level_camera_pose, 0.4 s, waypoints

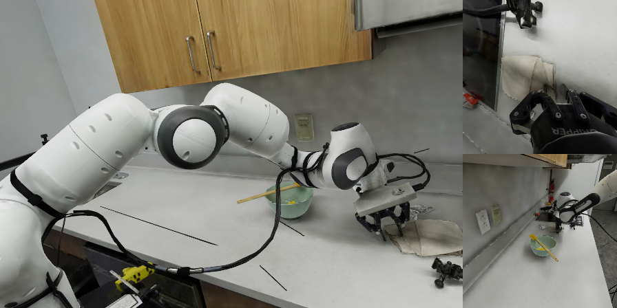R 358 537 671, 31 95 -7, -93 32 16, 42. Camera 557, -6 32 95, 98 17 0
R590634418531595493407532516042

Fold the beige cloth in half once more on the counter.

R589635418532594493407533516000
